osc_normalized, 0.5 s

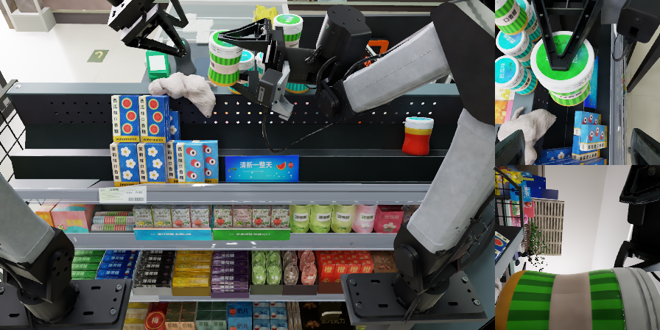R 282 14 274, 1 99 10, -12 -10 99, 73. L 259 81 329, 17 -65 -74, -98 -6 -17, 71. Camera -244 -3 551, 71 -3 -70, -3 -100 1

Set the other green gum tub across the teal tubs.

[-0.007, 0.048, 0.007, -0.046, -0.091, 0.080, -0.26, 0.000, 0.000, 0.000, 0.000, 0.000, 0.000, -0.47]
